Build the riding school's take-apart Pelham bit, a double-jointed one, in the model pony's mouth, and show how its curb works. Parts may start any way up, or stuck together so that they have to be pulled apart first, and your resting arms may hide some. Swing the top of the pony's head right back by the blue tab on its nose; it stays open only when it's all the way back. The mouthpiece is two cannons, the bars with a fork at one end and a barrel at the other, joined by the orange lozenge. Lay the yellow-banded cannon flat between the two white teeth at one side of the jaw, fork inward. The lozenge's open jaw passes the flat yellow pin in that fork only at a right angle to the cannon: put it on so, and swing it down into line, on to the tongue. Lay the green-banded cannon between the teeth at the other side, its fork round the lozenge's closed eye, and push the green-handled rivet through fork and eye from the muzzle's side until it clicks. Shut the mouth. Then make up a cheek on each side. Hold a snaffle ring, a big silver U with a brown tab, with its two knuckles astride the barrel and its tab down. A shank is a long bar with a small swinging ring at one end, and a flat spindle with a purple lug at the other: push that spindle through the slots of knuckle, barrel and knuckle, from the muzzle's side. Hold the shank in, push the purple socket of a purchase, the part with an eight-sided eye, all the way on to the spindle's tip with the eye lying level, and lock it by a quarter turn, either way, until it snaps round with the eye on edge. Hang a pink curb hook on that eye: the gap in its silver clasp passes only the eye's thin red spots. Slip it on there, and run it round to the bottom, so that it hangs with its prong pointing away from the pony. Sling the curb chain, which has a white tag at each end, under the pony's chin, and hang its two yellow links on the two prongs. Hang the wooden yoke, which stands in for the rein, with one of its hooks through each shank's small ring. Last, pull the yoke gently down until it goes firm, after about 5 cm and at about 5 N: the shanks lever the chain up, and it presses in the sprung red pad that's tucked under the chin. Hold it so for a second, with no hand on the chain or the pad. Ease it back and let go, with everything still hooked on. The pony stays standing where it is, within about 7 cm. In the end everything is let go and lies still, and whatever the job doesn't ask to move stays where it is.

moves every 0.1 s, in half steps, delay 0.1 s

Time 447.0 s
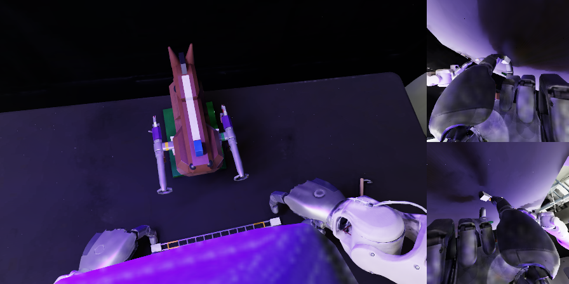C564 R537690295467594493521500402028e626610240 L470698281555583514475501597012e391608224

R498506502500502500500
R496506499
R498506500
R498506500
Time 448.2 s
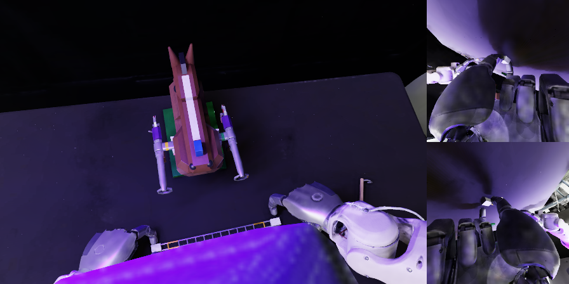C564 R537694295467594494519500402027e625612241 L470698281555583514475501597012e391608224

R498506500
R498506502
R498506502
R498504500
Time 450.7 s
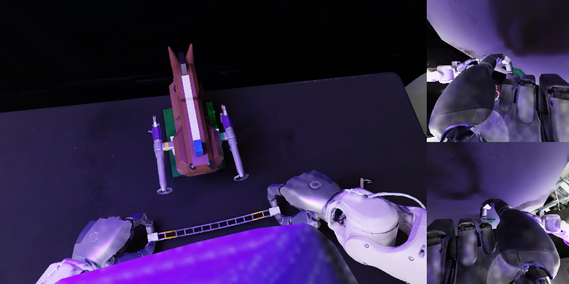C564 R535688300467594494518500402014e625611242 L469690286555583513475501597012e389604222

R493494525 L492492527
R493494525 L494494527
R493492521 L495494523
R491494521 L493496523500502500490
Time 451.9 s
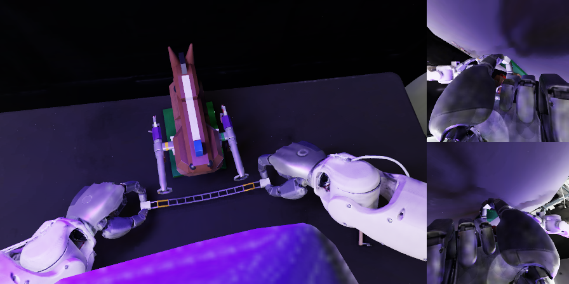C564 R531686315468594495517500401014e619616250 L464688302555583513476501597012e390604228

R493498525 L494498527
R491498525 L494498525
R491498523 L495498523
R493498523 L494498525
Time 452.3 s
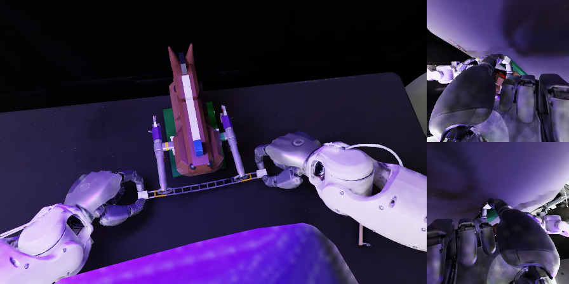C564 R529686320468595495517500401014e616617253 L463687308555583513477501597012e392604230

R494498525 L496498526
R493498525 L496498526
R493498525 L494500527
R493498525 L494500527e510496521
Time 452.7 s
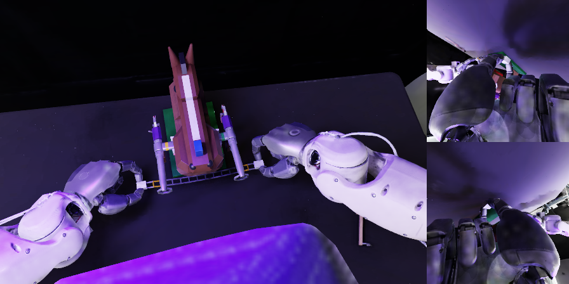C564 R528686327468595495516500401014e613619256 L461687314555583512477501597012e393604233

R493498525 L496498526e510494521
R493498525 L496498526
R494498525 L496500526
R494498525 L496498528
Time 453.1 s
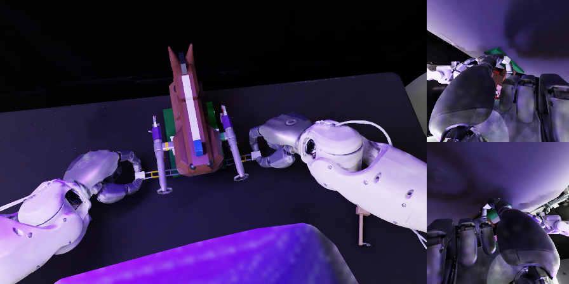C564 R527686332468595495517500401014e610620259 L460687320555583512477501597012e395604237

R494500525 L496498528
R494500525 L496500526
R494498525 L496500526
R493498525 L496498526
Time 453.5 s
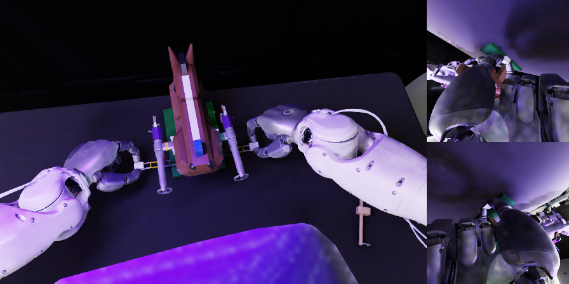C564 R526686338468594495516500401014e606620262 L459687326555583512477501597012e397605240

R493496525 L498496526
R494496525 L498496526
R495496523 L497496524
R493496521 L497498522
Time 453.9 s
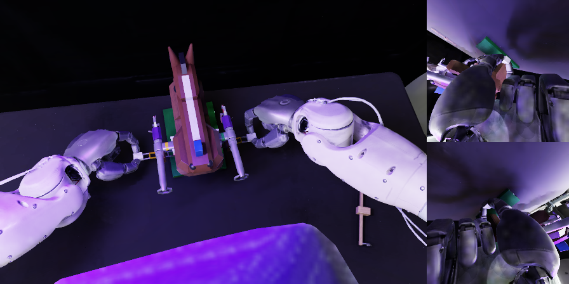C564 R525685344468594495516500401014e603621265 L458686331555583512477501597012e399606243

R496498520 L498498520
R497498516 L498498518
R496498507 L500498510
R492466507 L504466509
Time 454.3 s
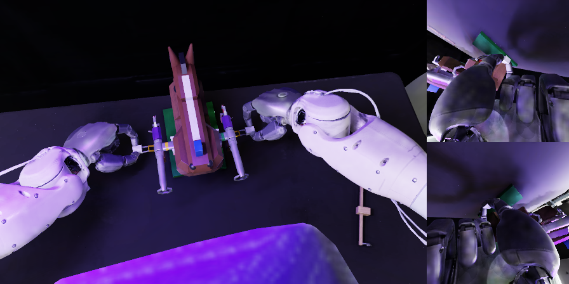C564 R524685347468594495516500401014e600621267 L457686335555583512477501597012e401606245

R491436512 L505436513
R496458509 L500458510
R500490502 L500490502
hold
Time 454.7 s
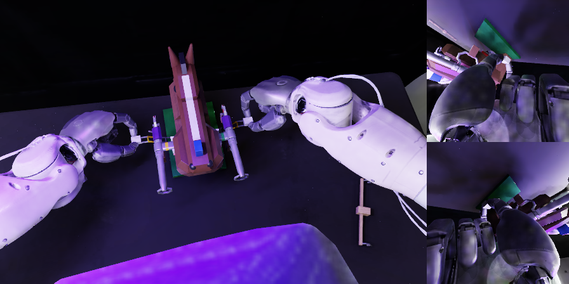C564 R522677349468594495517500401014e600618269 L458678337555583513477500597012e399603244

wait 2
R500498498500502500490 L500494500500502498490
R498498498502502500490 L500488500503502497490
R496498501 L502486500
R494496501 L502484500
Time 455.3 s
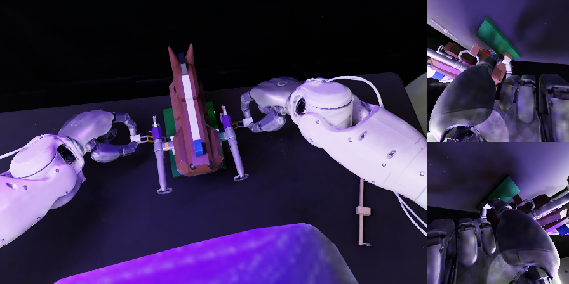C564 R522677348467594495516501401014e601618268 L458676337556582513478500597012e399602244

R494494499 L502482500
R494494499 L502484500
R492496500 L500484500
R492496500 L500484498
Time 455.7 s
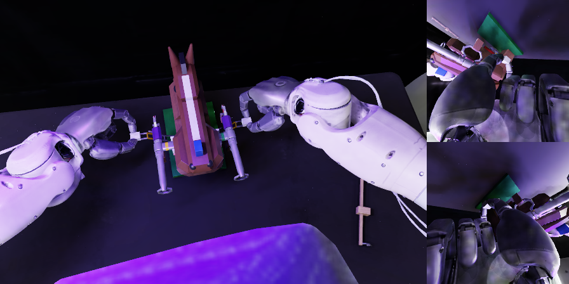C564 R522676348468594496516501401014e601618268 L459673337556582513478500598012e398601243

R492496498 L502484498
R492496498 L502484500
R490498500 L500484500
R490498500 L500484500
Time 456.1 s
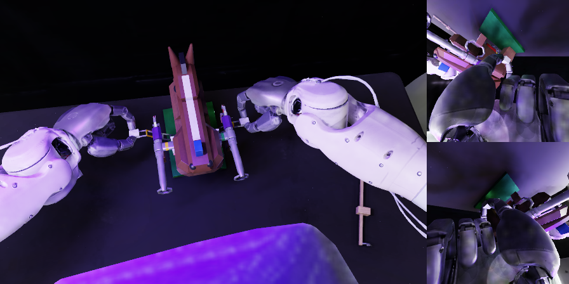C564 R520676348467594496516501401014e600618269 L459669337556582513478500597012e397599242

R494496499 L506488501
R496494499 L510494502
R502492500 L512500503
R506490501 L512504501
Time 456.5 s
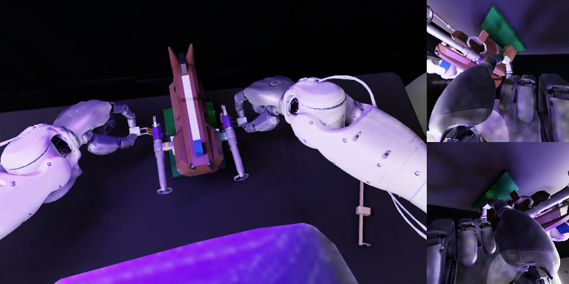C564 R519675348467594496516501401014e600618269 L460667337556582513478500598012e397599243

R510488502 L510506500
R510486502 L510508502
R506486501 L510506502
R502484500 L508504502
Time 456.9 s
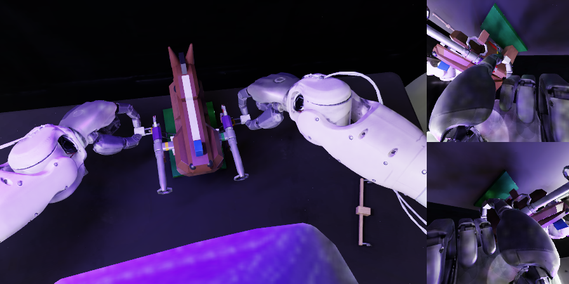C564 R521672348467594496516501401014e601617269 L462669338556582513478500598012e398599244

R500482500 L508504502
R498484500 L508502502
R498484500 L506502501
R500484500 L506502501
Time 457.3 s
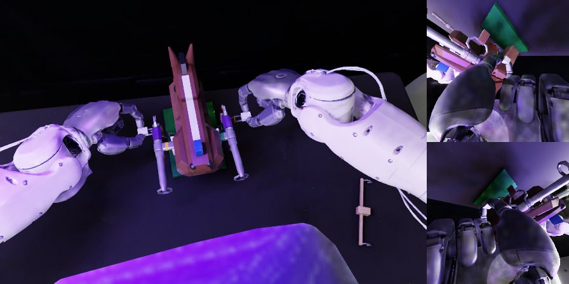C564 R521669348467594496516501401014e602616269 L464669338556582513478500598012e399600245

R500490500 L504500501
R498492500 L504500501
R496488499
R496490499
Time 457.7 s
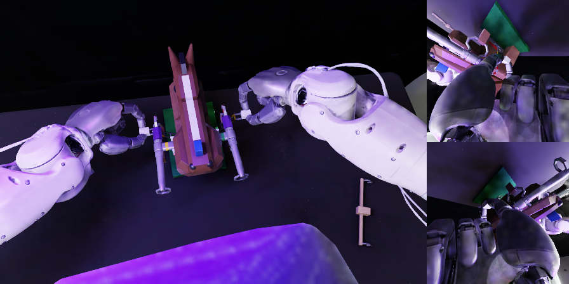C564 R520667348467594496516501401014e602616269 L464669338556582513478500598012e399600245

R496496499
R492500498 L498500500
R490502498
R492502498 L498500500
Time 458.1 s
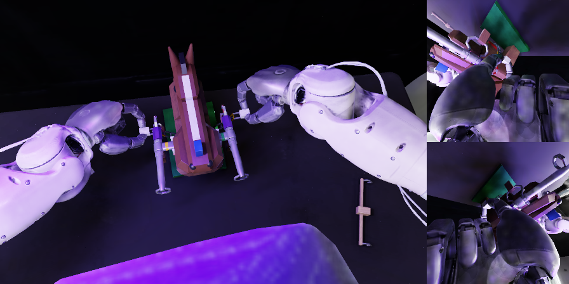C564 R520666348467594496516501401014e602615269 L464669338556582513478500597012e399600245

R494502499
R494504499 L498500500
R494504499 L496500499
R492504498
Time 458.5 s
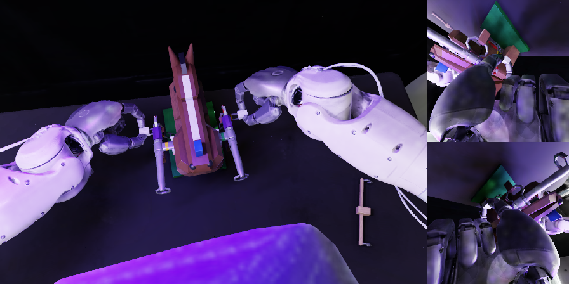C564 R518667348467594496516501401014e601616269 L464669338556582513478500597012e399600245

R494504499
R494504499499498504490 L500502500501500496490
R494504499498498508490 L502502500502500492490
R494504499500500508490 L504502501502500492490
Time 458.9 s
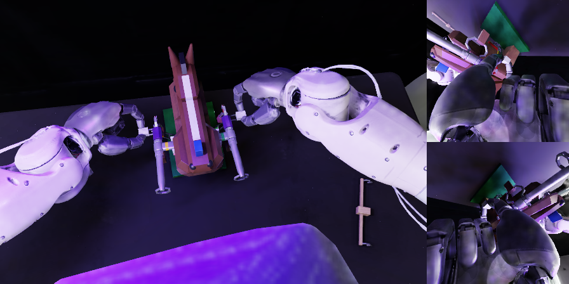C564 R518668348467594495516501401014e601616270 L464670338557581513478500598012e399600245

R494506499500500508490 L504504501502500492490
R494504499499500506490 L504504501500500492490
R496500499
hold
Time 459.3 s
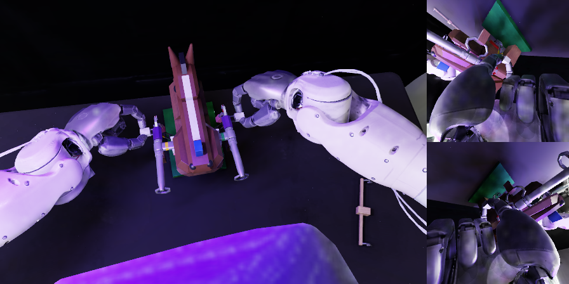C564 R517669348462592495516501401014e600618269 L465670338562578514478500598012e399602244

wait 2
R498500500500500502517 L500500500500498500518
R498500500500500500517 L500500500500498500518
R500500500500500500512 L500500500500500500513
hold
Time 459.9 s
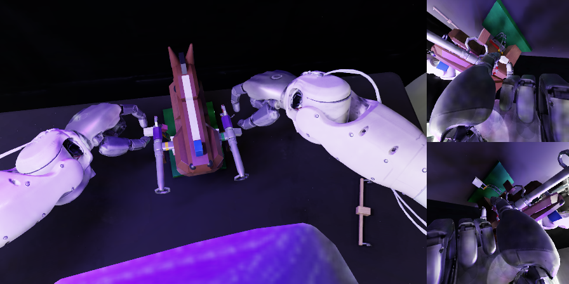C564 R516669348461592495516501401025e600618269 L465670338562577514477500597024e399602244

hold
hold
hold
hold
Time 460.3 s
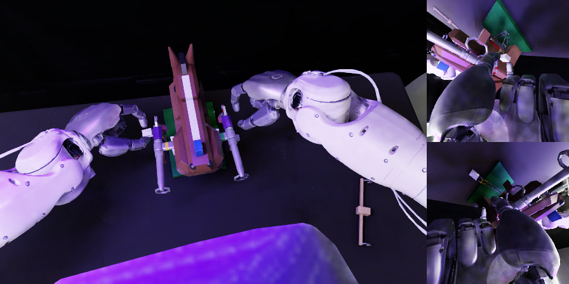C564 R516669348461592494516501401026e601617269 L465670338562577514477500597025e399601244

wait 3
R530476504 L470474496
R559450509 L441450489
R539466508 L458468495
R510494502 L490492500
hold
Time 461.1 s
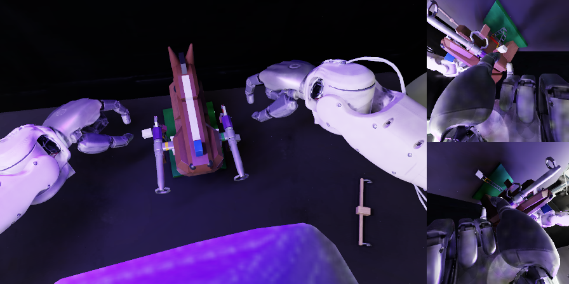C564 R524663349461592495516501401026e605614267 L457664337562577514477500597025e395598240

hold
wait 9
R489532502e487510505
R469606501498502500500e459534511
R453654492e438552513
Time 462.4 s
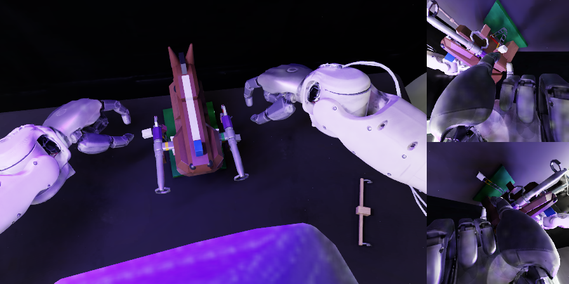C564 R523670349461592495516501401026e603616268 L457664337562577514477500597025e395598240

R460622485500498498500e449542509
R481550492e477516503
R494506499
hold
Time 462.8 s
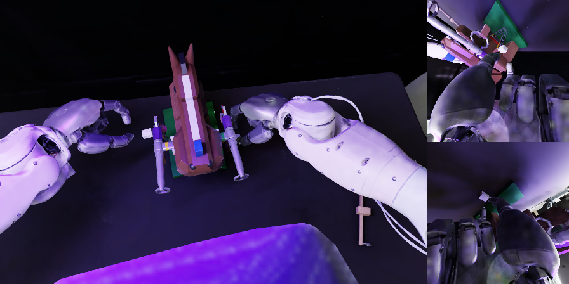C564 R517689348462592494516500401026e595623269 L457664337562577514477500597025e395598240

hold
hold
R500502502
R500504502
R498506500
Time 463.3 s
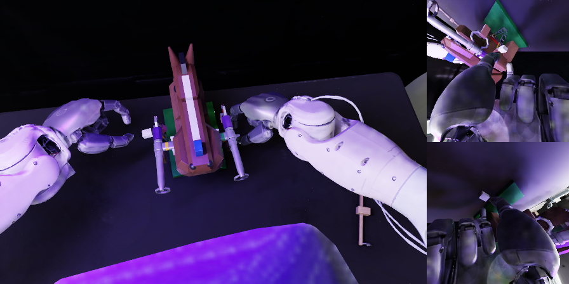C564 R517690348462592494516500401026e595623269 L457664337562577514477500597025e395598240

R498508500
R498508500
R498506498
R498506498500500502500
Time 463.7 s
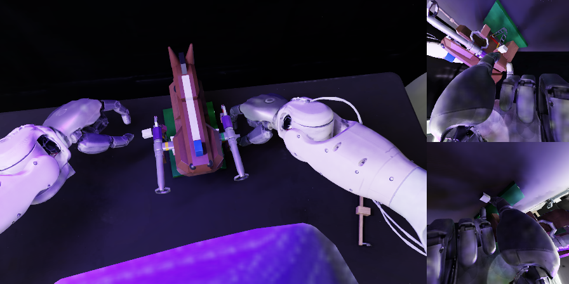C564 R517691348462592494516500401026e594623270 L457664337562577514477500597025e395598240

R498508500
R498506500
R498506500
R498508500500498502500
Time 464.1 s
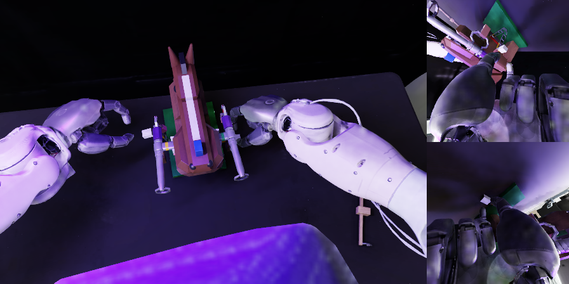C564 R517692348461592494516500401026e593624269 L457664337562577514477500597025e395598240

R498506500
R498506500
R498506500
R498508498
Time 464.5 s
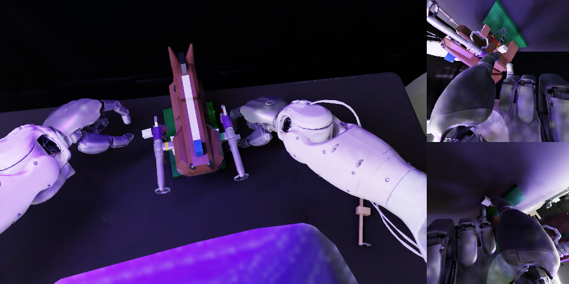C564 R517694348461592494516500401026e593625269 L457664337562577514477500597025e395598240

R498508498
R498506500
R498506500
R498508500
